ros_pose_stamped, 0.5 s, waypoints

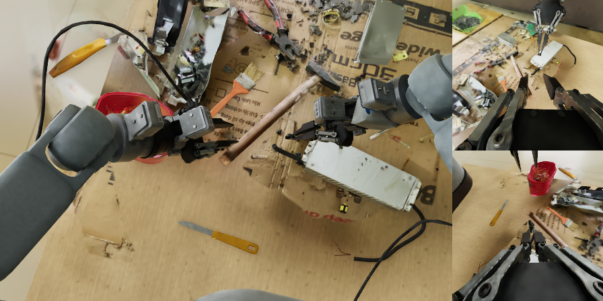R 438 -10 170, -19 62 -76, 95 30 1, 7. L 397 110 221, 39 -67 -63, -87 -50 0, 31. Camera 104 49 1192, 26 6 -96, 23 -97 0
right_pose: {position: {x: 0.4379, y: -0.0103, z: 0.1699}, orientation: {x: -0.553, y: -0.758, z: -0.210, w: 0.276}}
right_gripper: {position: 0.0074}
left_pose: {position: {x: 0.3970, y: 0.1102, z: 0.2211}, orientation: {x: 0.782, y: -0.451, z: 0.373, w: 0.215}}
left_gripper: {position: 0.0311}

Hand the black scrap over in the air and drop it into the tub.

right_pose: {position: {x: 0.4373, y: 0.0300, z: 0.1733}, orientation: {x: -0.564, y: -0.733, z: -0.231, w: 0.302}}
right_gripper: {position: 0.0000}
left_pose: {position: {x: 0.4177, y: 0.0935, z: 0.2121}, orientation: {x: 0.742, y: -0.521, z: 0.347, w: 0.241}}
left_gripper: {position: 0.0299}
